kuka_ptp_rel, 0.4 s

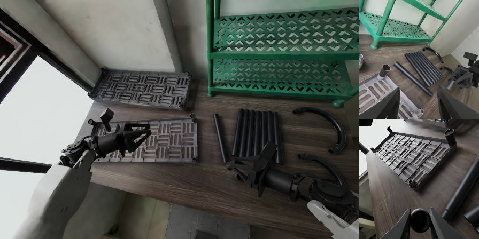R joints -9 -52 52 102 -57 -13 24, 411 -67 119, 26 88 -40, 75 -44 -48, 23. L joints -20 23 7 -105 37 30 51, 453 221 210, 55 -82 -17, -63 -54 56, 45. Camera 333 -2 623, 37 27 -89, 21 -96 -20

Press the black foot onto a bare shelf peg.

R: PTP_REL {A1 4.72, A2 7.94, A3 -5.07, A4 -2.47, A5 -18.02, A6 1.52, A7 -1.95}
R: GRIP(0.0)
L: PTP_REL {A1 11.33, A2 5.47, A3 -9.51, A4 16.83, A5 5.02, A6 -0.20, A7 23.89}
L: GRIP(45.8)
